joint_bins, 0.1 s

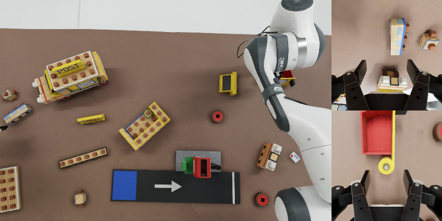R joints 8 53 -9 -51 -7 91 91, 725 -407 88, -19 -26 -95, -98 -4 21, 57. L joints -8 6 32 -125 -40 127 -72, 536 581 108, 26 -38 -89, 82 57 0, 73. Camera 450 10 878, 15 -2 -99, 0 -100 2

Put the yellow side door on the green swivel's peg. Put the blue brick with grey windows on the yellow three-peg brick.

128 128 128 128 128 128 128 169 130 133 128 130 123 127 132 213
